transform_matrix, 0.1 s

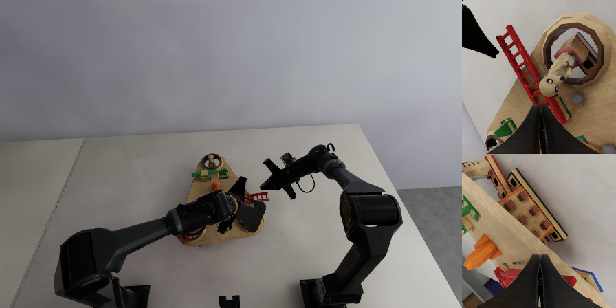R 334 -148 143, 5 71 -71, -55 -57 -61, 0. L 231 -53 220, 43 -26 -86, -75 43 -51, 0. Camera -96 -35 887, 62 0 -79, -3 -100 -3
right matrix: 0.836 -0.547 0.050 0.334 -0.416 -0.572 0.707 -0.148 -0.358 -0.612 -0.706 0.143; gripper: 0.000
left matrix: -0.505 -0.746 0.435 0.231 -0.863 0.432 -0.262 -0.053 0.008 -0.507 -0.862 0.220; gripper: 0.000

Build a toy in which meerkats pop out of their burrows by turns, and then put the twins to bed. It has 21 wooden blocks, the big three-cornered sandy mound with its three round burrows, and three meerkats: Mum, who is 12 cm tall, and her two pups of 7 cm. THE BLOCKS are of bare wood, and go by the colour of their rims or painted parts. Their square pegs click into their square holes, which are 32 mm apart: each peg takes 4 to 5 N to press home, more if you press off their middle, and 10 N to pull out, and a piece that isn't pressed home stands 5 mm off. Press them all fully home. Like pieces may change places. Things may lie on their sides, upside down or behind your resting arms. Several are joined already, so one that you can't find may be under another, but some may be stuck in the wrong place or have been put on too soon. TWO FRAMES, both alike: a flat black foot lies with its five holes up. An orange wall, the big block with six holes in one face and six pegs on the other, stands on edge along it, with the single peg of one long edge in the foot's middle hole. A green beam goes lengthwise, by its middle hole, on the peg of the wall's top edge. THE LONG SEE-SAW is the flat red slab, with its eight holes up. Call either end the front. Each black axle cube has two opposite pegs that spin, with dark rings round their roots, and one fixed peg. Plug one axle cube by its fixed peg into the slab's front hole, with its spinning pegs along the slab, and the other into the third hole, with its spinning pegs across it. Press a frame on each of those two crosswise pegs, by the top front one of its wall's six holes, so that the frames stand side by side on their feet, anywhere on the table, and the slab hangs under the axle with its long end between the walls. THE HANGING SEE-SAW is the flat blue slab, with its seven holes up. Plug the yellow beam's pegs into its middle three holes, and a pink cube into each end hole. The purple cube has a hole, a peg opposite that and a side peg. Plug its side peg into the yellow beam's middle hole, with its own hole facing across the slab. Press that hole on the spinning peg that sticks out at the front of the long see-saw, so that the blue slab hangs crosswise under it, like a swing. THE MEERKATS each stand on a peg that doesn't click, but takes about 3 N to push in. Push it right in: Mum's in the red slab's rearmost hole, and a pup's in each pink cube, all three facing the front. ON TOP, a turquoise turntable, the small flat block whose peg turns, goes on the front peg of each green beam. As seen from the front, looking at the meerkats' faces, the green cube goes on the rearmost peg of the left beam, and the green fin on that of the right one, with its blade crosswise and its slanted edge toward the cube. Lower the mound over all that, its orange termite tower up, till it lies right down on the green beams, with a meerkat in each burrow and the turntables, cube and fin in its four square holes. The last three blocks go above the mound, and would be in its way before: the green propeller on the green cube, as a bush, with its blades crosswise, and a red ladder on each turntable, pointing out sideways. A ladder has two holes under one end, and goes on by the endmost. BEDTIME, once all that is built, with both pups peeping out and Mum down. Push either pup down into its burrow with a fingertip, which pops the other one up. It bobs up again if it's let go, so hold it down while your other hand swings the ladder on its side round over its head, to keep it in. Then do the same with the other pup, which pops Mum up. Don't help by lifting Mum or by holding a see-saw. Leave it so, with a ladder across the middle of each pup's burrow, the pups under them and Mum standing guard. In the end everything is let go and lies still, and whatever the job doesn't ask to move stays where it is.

right matrix: 0.835 -0.549 0.048 0.333 -0.416 -0.572 0.707 -0.148 -0.361 -0.610 -0.705 0.143
left matrix: -0.502 -0.746 0.437 0.233 -0.865 0.429 -0.261 -0.055 0.007 -0.509 -0.861 0.209
